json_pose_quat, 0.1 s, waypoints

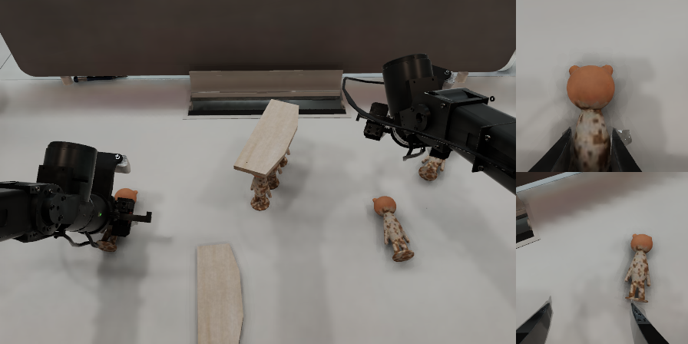R 591 -259 121, 66 -31 -69, -42 -91 1, 66. L 474 260 25, 53 -6 -84, -12 -99 -1, 30. Camera 71 8 603, 66 0 -75, 0 -100 0
{"right": {"position": [0.591, -0.259, 0.121], "rotation": [0.088, 0.898, -0.195, 0.384], "gripper": 0.066}, "left": {"position": [0.474, 0.260, 0.025], "rotation": [0.013, 0.958, -0.060, 0.280], "gripper": 0.030}}

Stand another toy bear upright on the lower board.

{"right": {"position": [0.600, -0.329, 0.086], "rotation": [0.093, 0.902, -0.258, 0.333]}, "left": {"position": [0.451, 0.232, 0.022], "rotation": [0.009, 0.953, -0.051, 0.298], "gripper": 0.000}}
